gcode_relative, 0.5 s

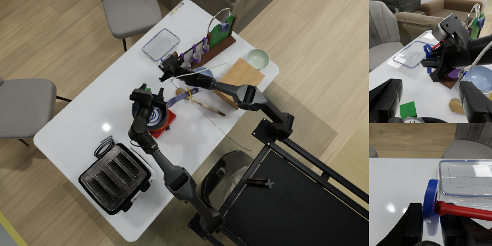R 648 -127 172, 85 -4 -52, -3 -100 2, 16. L 565 23 269, 45 -83 -33, -89 -45 -5, 60. Camera 216 227 1154, 16 -19 -97, -77 -64 0

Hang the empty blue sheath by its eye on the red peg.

T1 G91 G1 X-1.6 Y-6.5 Z-1.0 A0.0 B0.0 C0.0 S0.0
T2 G91 G1 X0.0 Y0.0 Z0.0 A0.0 B0.0 C0.0 S60.5
